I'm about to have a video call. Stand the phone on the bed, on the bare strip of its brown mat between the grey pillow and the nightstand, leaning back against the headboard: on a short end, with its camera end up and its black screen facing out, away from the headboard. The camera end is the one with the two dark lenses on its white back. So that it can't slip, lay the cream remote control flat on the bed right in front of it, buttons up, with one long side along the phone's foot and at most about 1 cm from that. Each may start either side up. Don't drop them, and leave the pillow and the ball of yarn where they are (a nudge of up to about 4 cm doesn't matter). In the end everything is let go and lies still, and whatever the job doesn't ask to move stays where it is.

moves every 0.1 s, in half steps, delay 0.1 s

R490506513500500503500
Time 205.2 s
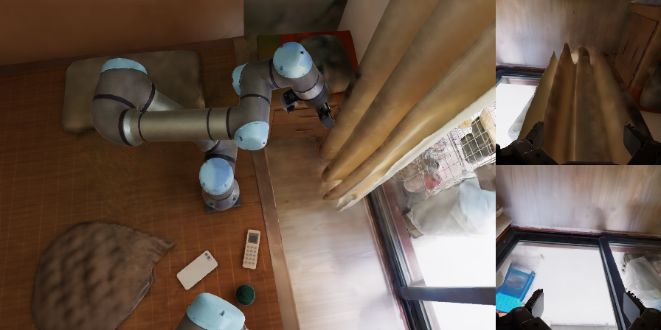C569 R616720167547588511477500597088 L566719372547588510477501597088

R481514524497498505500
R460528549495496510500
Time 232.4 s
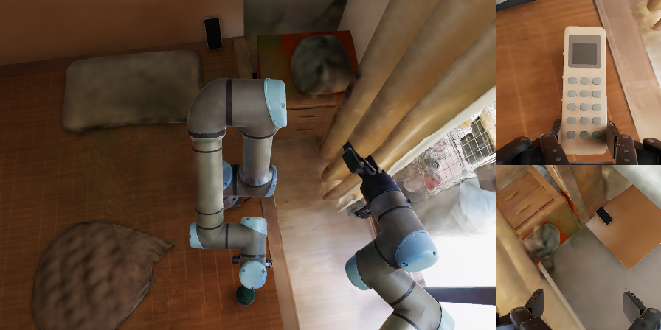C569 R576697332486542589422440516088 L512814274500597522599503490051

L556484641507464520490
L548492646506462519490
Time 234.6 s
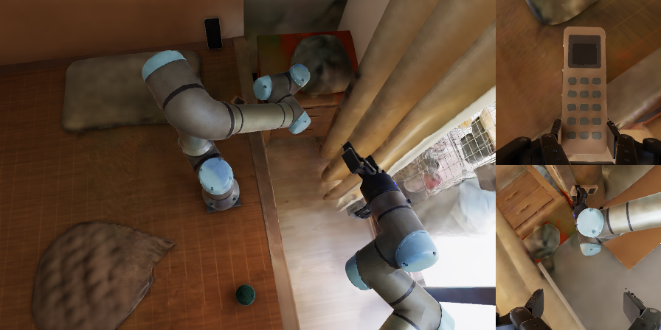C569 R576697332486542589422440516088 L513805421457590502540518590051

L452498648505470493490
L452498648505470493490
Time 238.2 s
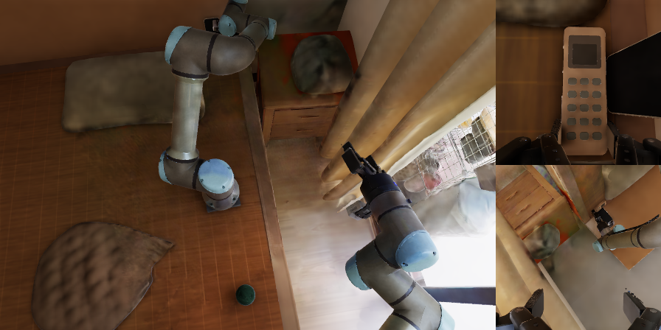C569 R576697332486542589422440516088 L478822515479598497485500599051

L500498500500498500520
L500498500500500500515
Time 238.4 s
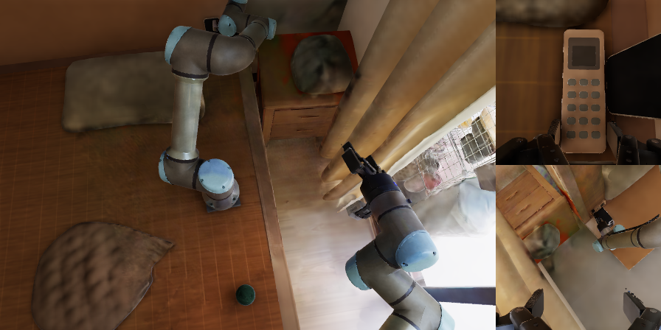C569 R576697332486542589422440516088 L478822515479598497485500599062

L503488500
L506476500
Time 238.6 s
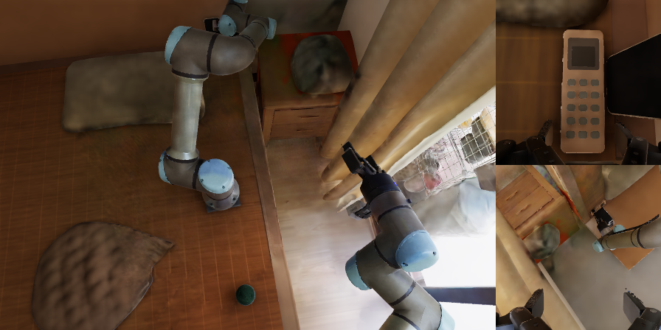C569 R576697332486542589422440516088 L478822515479598496485500599071

L510442502
L514414504
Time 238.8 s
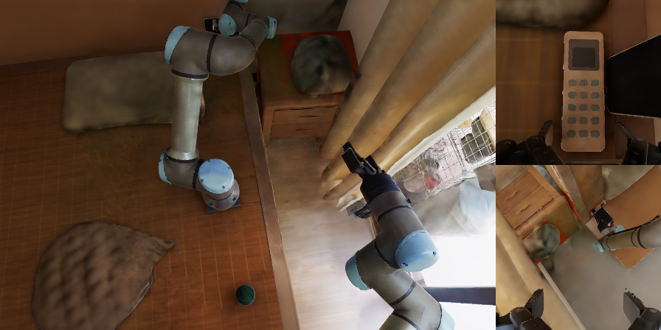C569 R576697332486542589422440516088 L479819515479598496485501599071

L517392504
L518390503
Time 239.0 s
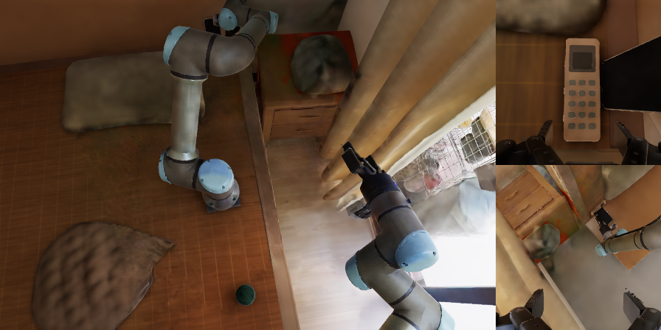C569 R576697332486542589422440516088 L479812515479598496485501599071

L517406504
L514426504
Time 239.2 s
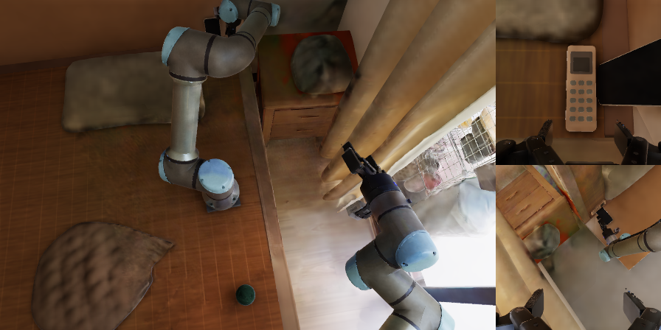C569 R576697332486542589422440516088 L481801515479598496485501599071

L508462501
L506480500
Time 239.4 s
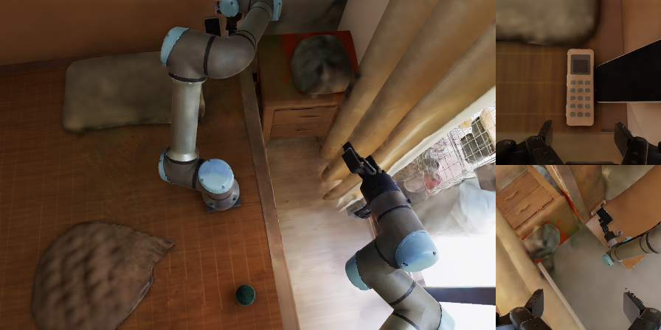C569 R576697332486542589422440516088 L482797515479598496485501599071

L503496500
L503496500
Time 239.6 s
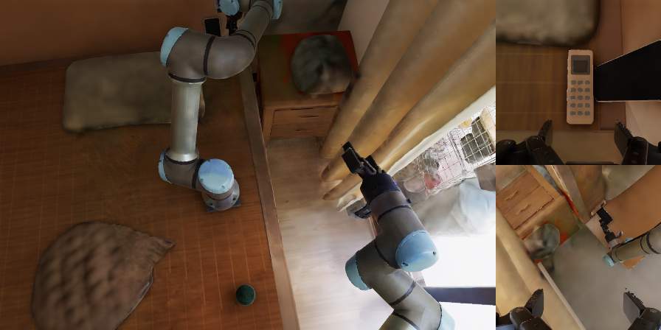C569 R576697332486542589422440516088 L482796515479598496485500599071

L503496500
L503496500
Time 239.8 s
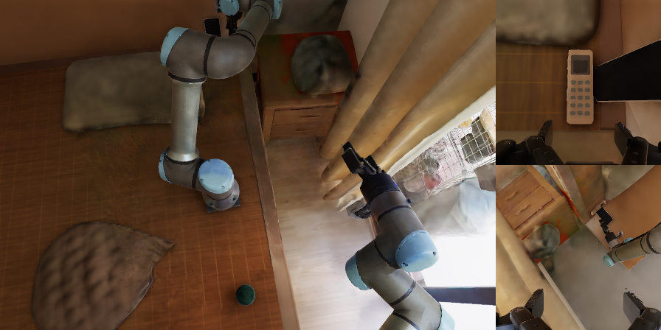C569 R576697332486542589422440516088 L482796515479598496485500599071

L501496502
hold
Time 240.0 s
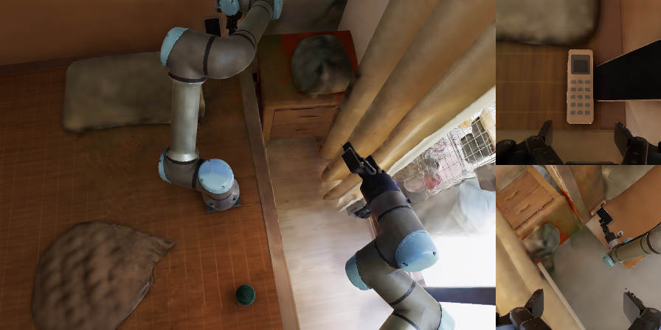C569 R576697332486542589422440516088 L482796515479598496485500599071

hold
hold
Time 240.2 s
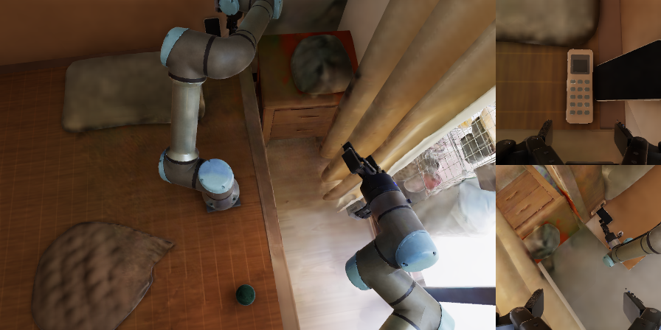C569 R576697332486542589422440516088 L482796515479598497485500599071

hold
hold
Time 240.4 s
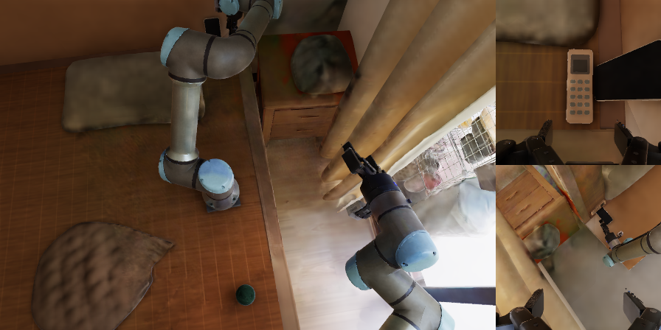C569 R576697332486542589422440516088 L482796516479598497485500599071

hold
hold
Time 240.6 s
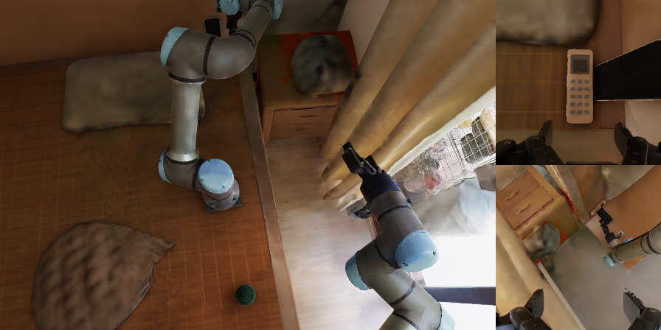C569 R576697332486542589422440516088 L482796516479598497485500599071

done
